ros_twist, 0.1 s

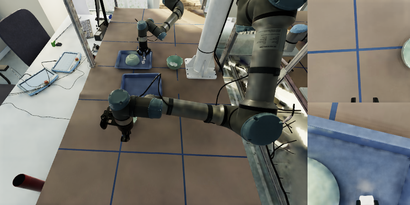R 514 -104 34, -2 10 -99, -97 -24 0, 21. L 525 790 249, 3 0 -100, -6 -100 0, 29. Camera 382 1126 999, 2 -59 -81, -100 -3 0

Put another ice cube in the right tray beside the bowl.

right_twist: {linear: {x: 0.000, y: 0.000, z: 0.000}, angular: {x: -0.01, y: 0.00, z: 0.03}}
right_gripper: {position: 0.034}
left_twist: {linear: {x: 0.000, y: 0.000, z: 0.000}, angular: {x: 0.00, y: 0.00, z: 0.00}}
left_gripper: {position: 0.030}
